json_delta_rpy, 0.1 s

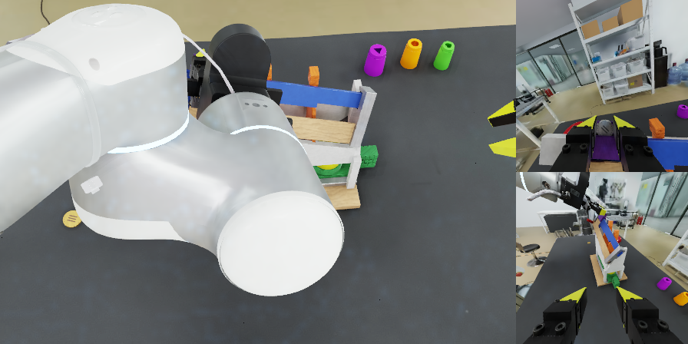R 592 -274 225, 18 77 -61, 97 -23 0, 38. L 689 90 279, 90 15 -40, 3 -96 -29, 23. Camera 182 68 842, 52 -3 -85, -7 -100 0

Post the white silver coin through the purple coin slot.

{"left": {"position": {"x": 0.1, "y": -0.3, "z": -0.2}, "rotation": {"roll": 0.3, "pitch": -0.1, "yaw": -0.1}, "grip": 0.42}}
